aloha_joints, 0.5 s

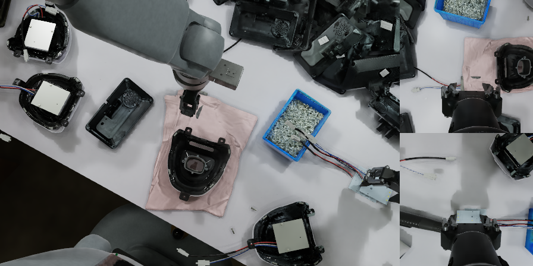R joints 42 64 -143 79 -29 39 1, 442 -370 13, -14 3 -99, 0 100 3, 69. L joints -43 -80 123 -94 -92 31 15, 437 94 43, 2 -1 -100, -99 -13 -2, 78. Camera 192 -46 950, 19 10 -98, 48 -88 0
[-0.756, -1.392, 2.150, -1.648, -1.602, 0.538, 0.270, 0.77, 0.735, 1.122, -2.500, 1.382, -0.499, 0.677, 0.022, 0.68]

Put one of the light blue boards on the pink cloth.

[-0.937, -1.276, 2.178, -1.814, -1.571, 0.522, 0.289, 1.00, 0.746, 1.160, -2.558, 1.398, -0.478, 0.643, 0.064, 0.28]
